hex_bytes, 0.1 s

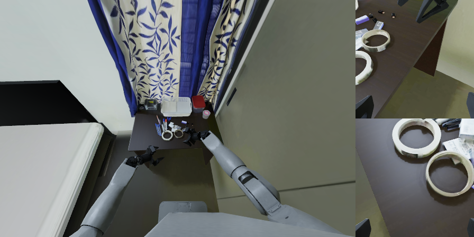R 75 888 463, -65 70 30, 42 0 91, 89. L -131 835 309, 75 45 48, 54 1 -84, 89. Base. Camera 1005, 0 80 60, 100 0 0

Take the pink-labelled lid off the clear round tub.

80080080080080080002080080080080080080001C83D8127E8
